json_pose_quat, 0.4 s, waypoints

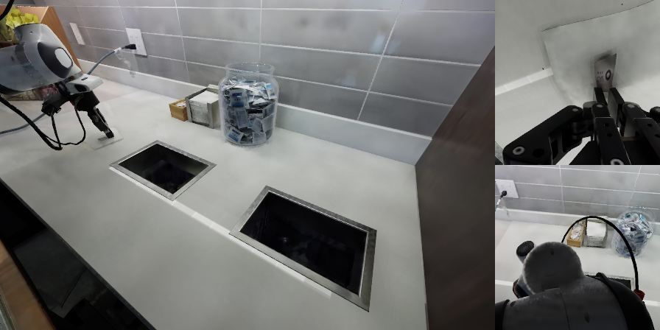R 498 233 21, 17 -9 -98, 36 93 -3, 11. Camera 227 -578 403, 66 43 -61, 56 -83 2
{"arm": {"position": [0.498, 0.233, 0.021], "rotation": [0.090, 0.179, 0.979, -0.030], "gripper": 0.011}}

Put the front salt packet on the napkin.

{"arm": {"position": [0.495, 0.231, 0.022], "rotation": [0.091, 0.179, 0.979, -0.035], "gripper": 0.000}}
